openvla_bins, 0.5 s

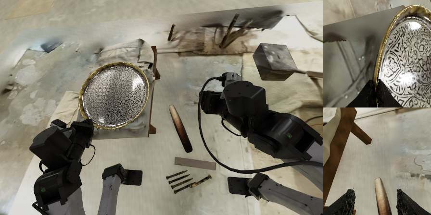R 164 -46 477, -25 -45 86, 95 4 30, 45. L -294 58 531, -14 -51 85, 35 -83 -44, 8. Camera 765, -13 -43 -89

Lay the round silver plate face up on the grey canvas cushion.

128 128 128 128 128 128 122 126 127 127 130 126 126 55
